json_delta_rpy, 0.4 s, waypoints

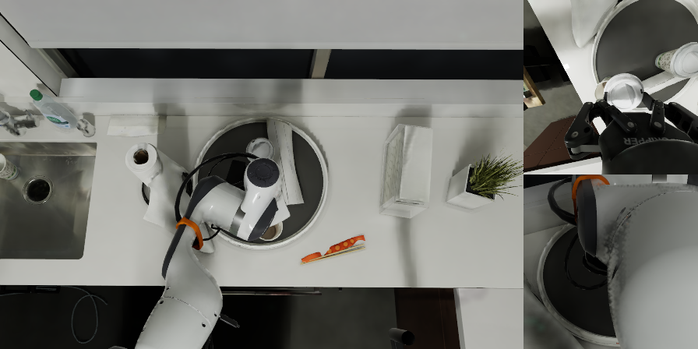R 612 -206 203, 0 0 -100, 98 -21 0, 77. Camera 359 -236 1389, 28 4 -96, 12 -99 0

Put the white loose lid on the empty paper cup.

{"arm": {"position": {"x": -39.5, "y": -28.9, "z": -9.6}, "rotation": {"roll": 0.1, "pitch": -0.3, "yaw": 1.5}, "grip": 0.42}}
